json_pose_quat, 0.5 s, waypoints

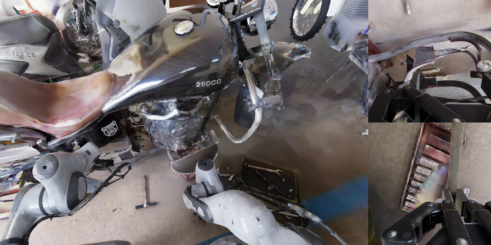R 275 -175 114, -6 -5 -100, 41 91 -7, 14. L 353 313 404, 48 0 -88, -1 100 0, 89. Camera -48 -56 1146, 64 -2 -76, -5 -100 -1
{"right": {"position": [0.275, -0.175, 0.114], "rotation": [0.026, -0.210, -0.977, 0.030], "gripper": 0.014}, "left": {"position": [0.353, 0.313, 0.404], "rotation": [0.250, -0.004, 0.968, 0.000], "gripper": 0.089}}

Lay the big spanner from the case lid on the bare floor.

{"right": {"position": [0.245, -0.039, 0.089], "rotation": [-0.001, -0.039, -0.999, 0.001], "gripper": 0.000}}
